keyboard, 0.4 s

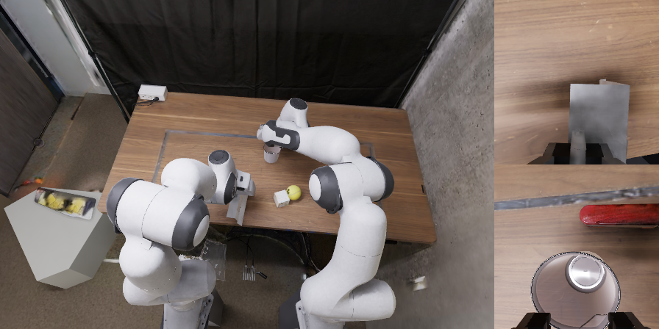R 141 1105 754, -20 98 1, 98 20 -8, 38. L -50 1117 517, 13 99 -2, 97 -13 -19, 9. Camera 1237, 1 86 51, 100 -1 0

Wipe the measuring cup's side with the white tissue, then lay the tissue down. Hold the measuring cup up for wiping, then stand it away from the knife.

R> d16 f5 w4 l8 x1 L> x9
